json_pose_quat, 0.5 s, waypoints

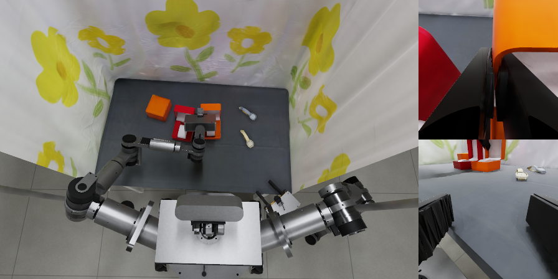R 135 -263 22, 75 64 -14, 65 -76 0, 72. L 498 56 103, 76 2 -65, 3 -100 0, 2. Camera -27 -3 1301, 30 1 -95, 3 -100 0
{"right": {"position": [0.135, -0.263, 0.022], "rotation": [0.227, -0.710, -0.259, -0.615], "gripper": 0.072}, "left": {"position": [0.498, 0.056, 0.103], "rotation": [0.005, -0.908, -0.015, -0.419], "gripper": 0.002}}

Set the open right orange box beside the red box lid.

{"left": {"position": [0.503, 0.060, 0.102], "rotation": [0.032, -0.905, -0.070, -0.418], "gripper": 0.000}}
